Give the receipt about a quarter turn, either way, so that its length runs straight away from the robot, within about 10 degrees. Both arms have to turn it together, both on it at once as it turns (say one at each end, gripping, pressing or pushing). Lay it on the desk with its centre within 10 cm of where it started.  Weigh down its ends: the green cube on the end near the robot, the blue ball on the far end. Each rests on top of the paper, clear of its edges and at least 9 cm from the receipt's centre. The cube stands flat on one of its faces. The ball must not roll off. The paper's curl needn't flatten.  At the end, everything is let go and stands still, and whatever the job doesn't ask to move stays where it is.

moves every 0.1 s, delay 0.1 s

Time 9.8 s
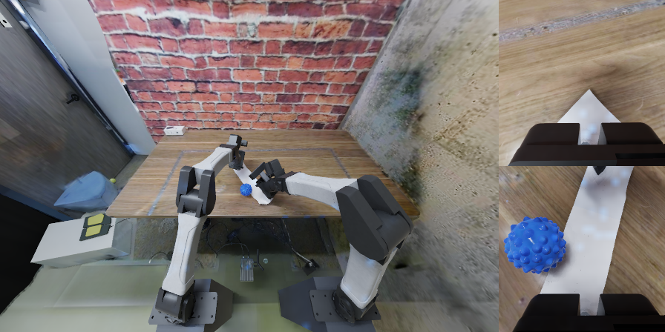C546 R520655350465582546567488573000 L484654393513581556597500477000

R502512495 L497519496496500501500
R502512495 L498514496
R502512495 L499511496
R503512495 L499511496
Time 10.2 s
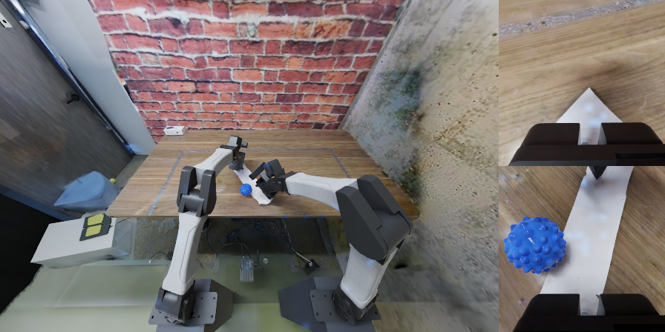C546 R520656350465582546567488573000 L484656392513582555597500477000

R502512495 L499511496
R506508491498503500500 L509507500500503501500
R509505486498506502500 L519504503501506502500
R512505479496509503500 L527503506502508502500
R515506472494511503500 L537503508503511502500
R516507469493513503500 L543504507503513502500
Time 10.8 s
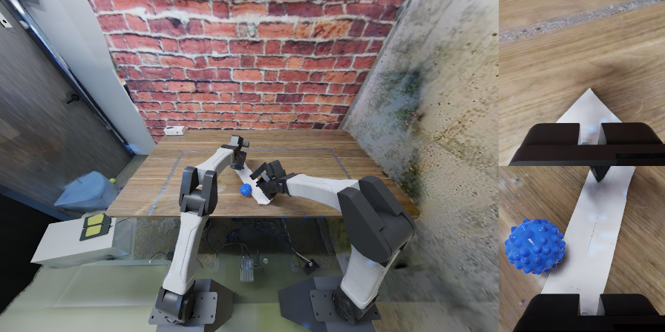C546 R520655350464580548569489571000 L486656394514581557596502473000

R514507470493515504500 L544504505503514502500
R510506472493516504500 L545504503503515501500
R507506472492517505500 L546503501503516501500
R503506474492517505500 L547504498503517501500
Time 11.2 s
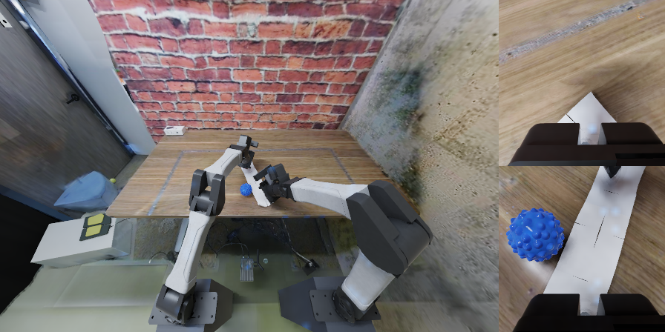C546 R522655344465580549577495563000 L496656398519579559592507462000

R500506476492517505500 L547503496503517501500
R497505478493516505500 L546504494503517500500
R496505479493516506500 L547504492502518500500
R495505481493515506500 L545503491502517499500
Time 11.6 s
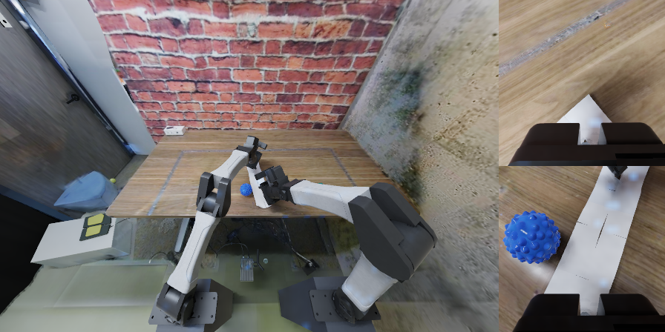C546 R521656342469581550586501551000 L505656399524576560586512450000

R495505482493514506500 L545504489502517499500
R494505483494513506500 L542504488501516498500
R494505484494512505500 L541505487501515498500
R497505485495509504500 L534504488499512498500
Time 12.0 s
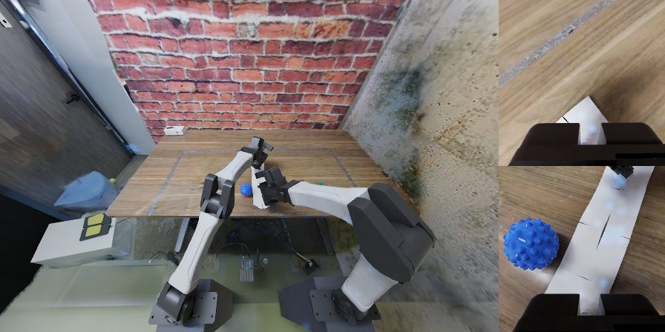C546 R518655341471581552591507540000 L512655399530574560579517441000

R499505487496506503500 L528505488498509497500
R501501488497503502500 L523496490499507496500
R501497490498502502500 L521488491500506496500
R500486492501501503500 L521465493503505495500
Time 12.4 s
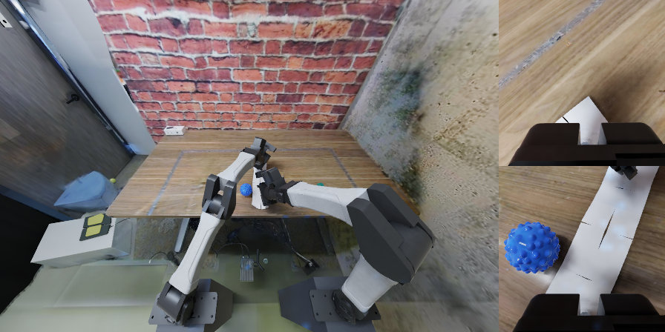C546 R517655340472581552593510535000 L515655399533573560576517437000

R499474494504501505500 L521442494507504493500
R498464496507501506500 L521421495510504491500
R498456498509501508500 L519402496514504490500
R500462498508501507500 L514398498515502491500
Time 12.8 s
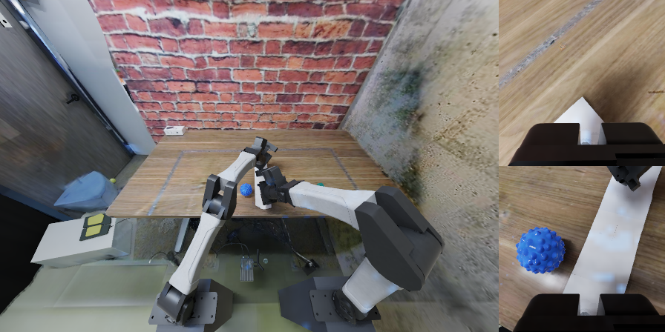C546 R516650340470578554593511536000 L518653397536573558574516435000

R502471496505501505500 L508402500515501491500
R503484495503501503500 L506422500512500493500
R503489495502501503500 L505441499509500495500
R503490495502501503500 L504451499507500496500
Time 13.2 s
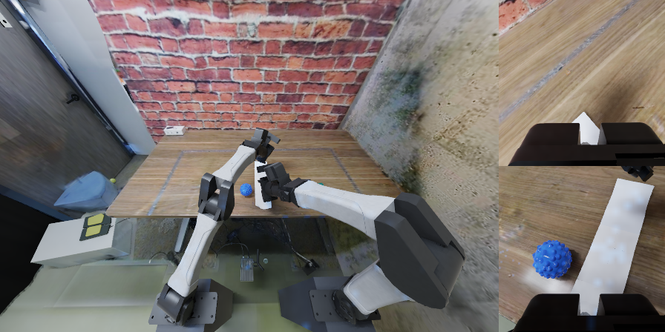C546 R515644340467575558592513536000 L520639398540567563574517435000

R503490495502501503500 L505452499507500496500
R503490495502502503500 L505451501508500495500
R503490496502502502500 L506450502509500495500
R503491497 L505455501508500495500
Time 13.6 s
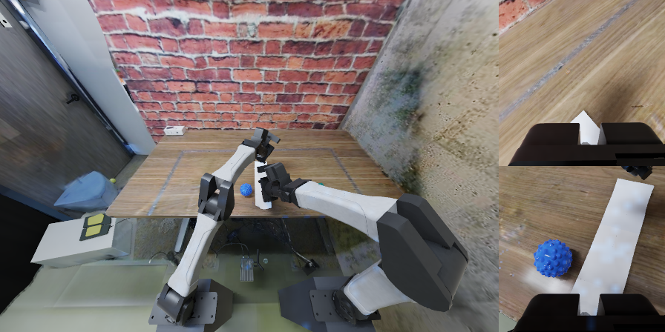C546 R516643340466574558592513536000 L520638397540567563574517435000

R502495498 L505458501507500496500
R502500498 L504468501506499496500
R502502499 L502486500502499498500
R501502500 L500504499
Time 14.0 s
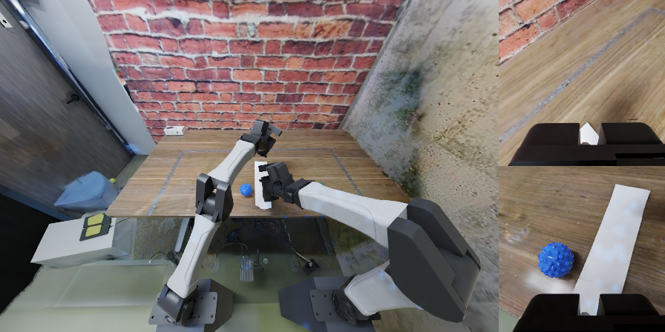C546 R516641339466573559592514536000 L521624398543559568574519436000

L498517499497499502500
L498518500497500502500
L498518500497500502500
L498516500497500502500
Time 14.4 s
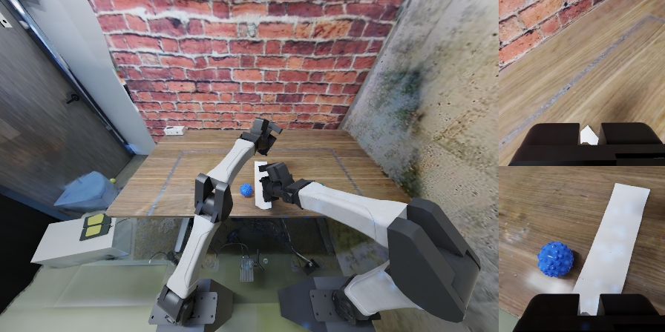C546 R516641339466573559592515536000 L522623398543558569575519436000

L498516500497500502500
L498515500497500502500
L498515500497500502500
L499514500
L499510501
L499503501
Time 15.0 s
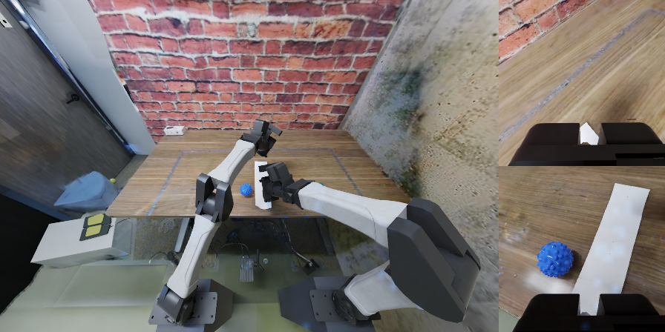C546 R516642339466573559592514535000 L521626397542561567575518436000

L500497502
L500493502
L500492502
L500493502
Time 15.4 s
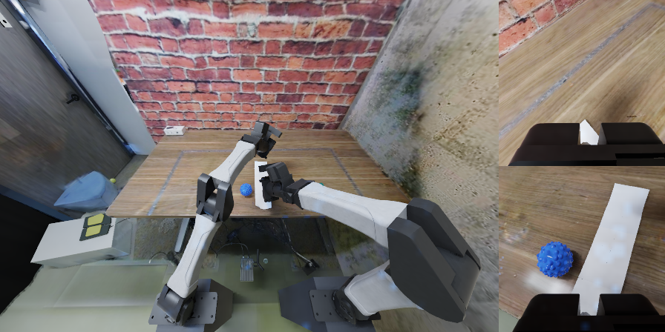C546 R516642339466573559592514535000 L521628397542562566574518436000

L500494502
L500498501
L500498501
R511500502499500500514 L495500494500499499515
R522499504499500499512 L491501486499497499515
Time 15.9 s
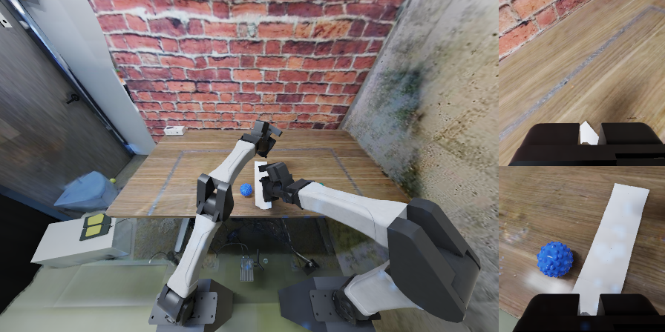C546 R516642339466573559592514535000 L522627398543561567575518436001

R543499506499501497522 L482504469495495499527
R560496509499501497508 L477491459496493498512
R575494510499501496519 L470480449497490496522
R581492512499499496511 L466477443497488495513
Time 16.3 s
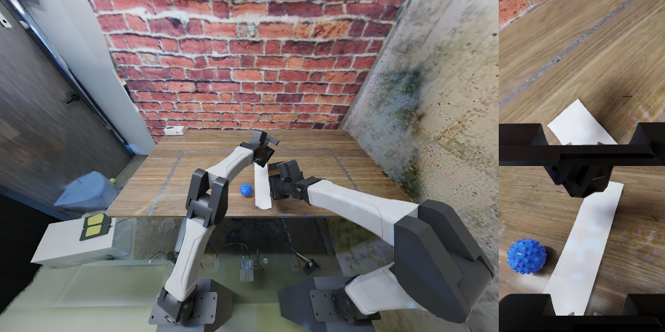C546 R530642342472576559595512530026 L517636388539567563576515437034

R584493511499498495519 L462483438495487495523
R583492512500497495510 L461492436493486495513
R580488516502496496519 L463498438493486495522
R578483521503495496510 L463500442493486496512
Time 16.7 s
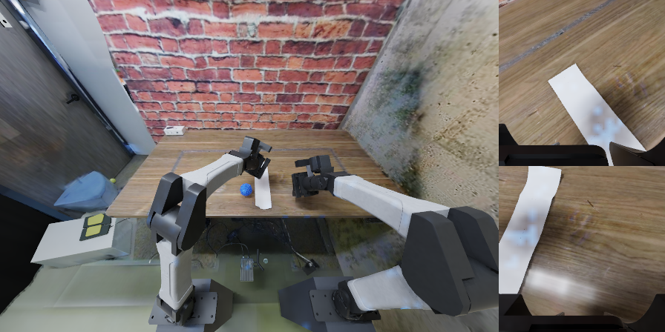C546 R560643344481581555597508523050 L506634368534571562582509444064

R572485523504494496507 L466498449495487496508
R566492520502494496500 L468497455496488496500
R554496516501494497500 L473497462497490496500
R546495515502495497500 L476498467497491497500
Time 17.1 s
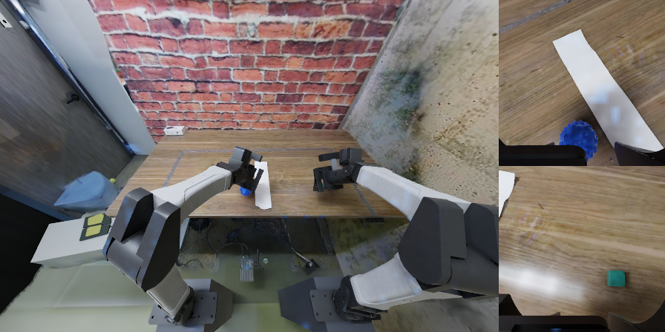C546 R585640348485582555598503521059 L497636352529575559588503452074

R533494514502495498500 L481499474498492497500
R525494512502496499500 L484499478498493498500
R515496509502497500500 L488499484499495498500
R509498507502497500500 L490498488500496499500
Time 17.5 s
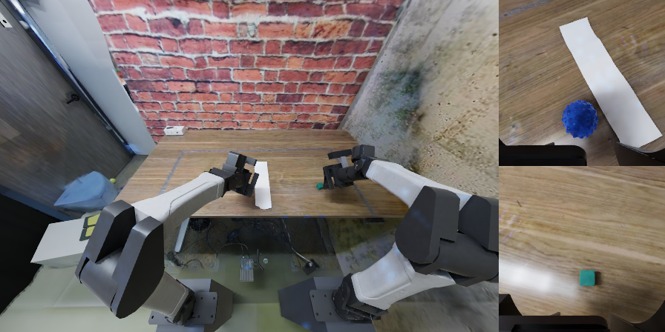C546 R596639351487583554597501523059 L493636345527576559590501457074

R505498506 L491498490500497499500
R504498506 L492497492500497499500
R504498505 L492497492500497499500
R504497505 L493497492
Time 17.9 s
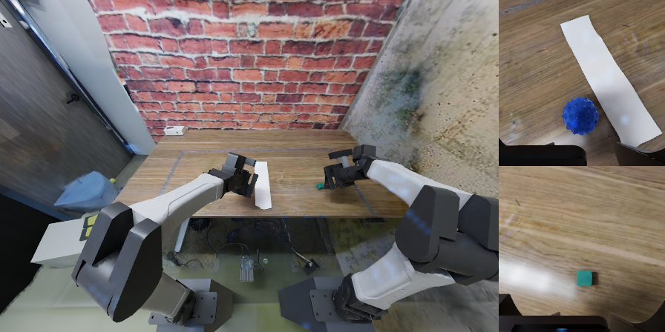C546 R596639351486583554597500524059 L492636344527576559591501458074

R504498504 L494497494
R502499503 L497499497
L498501498
L499502498
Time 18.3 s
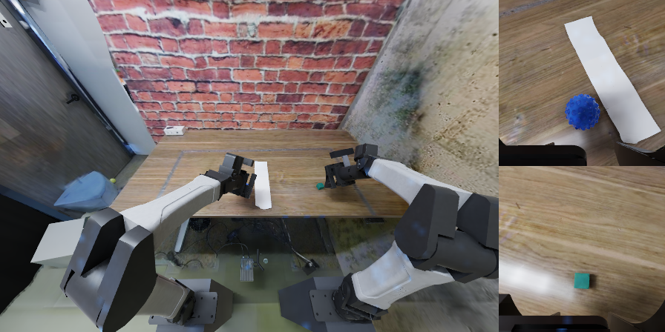C546 R597639352485582555597500525059 L491635343526575560592500460074

L499501499
hold
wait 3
R498508505500503500500 L503508507
R495517511500506500500 L506516515
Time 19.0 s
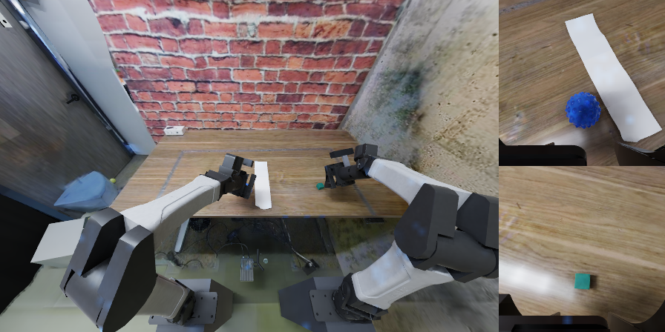C546 R597639353485582555597501525059 L490636343526576560592500460074

R493529516499507500500 L509526523
R490538515497507501500 L511538527
R489540512496506501500 L511537526
R491538508495505501500 L512528527
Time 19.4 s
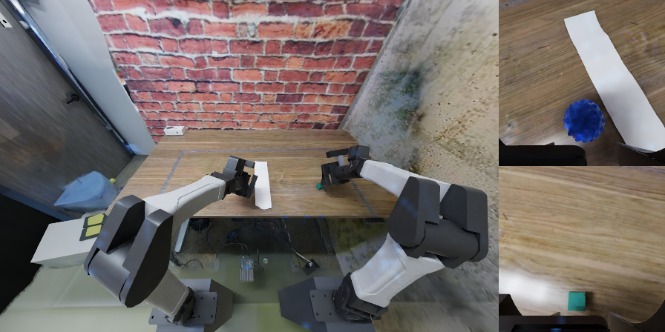C546 R597645360488580559598500521059 L492644347526577559592500460074

R493530503495504500500 L511515526
R494523502496503500500 L510509524
R495513501498502499500 L508505518
R495507500 L507503514
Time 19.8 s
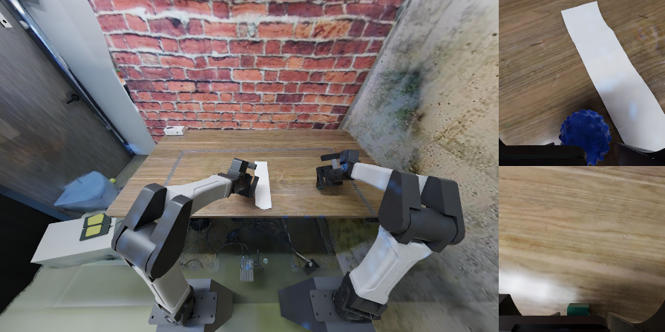C546 R596654363488582557598501519059 L494650352525577558592500460074

R496504499 L506501512
R496504499 L506501512
R496504498 L504501508
R496504499 L502502504
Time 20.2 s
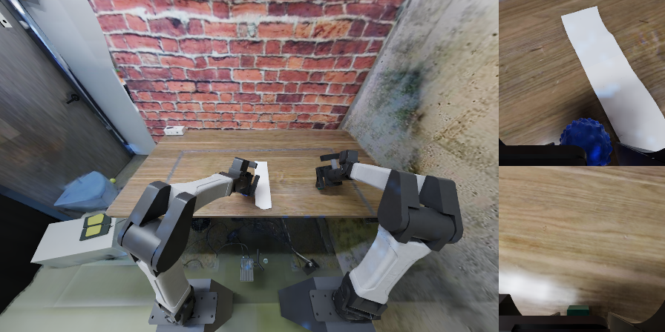C546 R596654363488581557598501519059 L495650354526576559592500461074

R496504498 L501501502
R498505496 L501500502
R499505496
R500505496
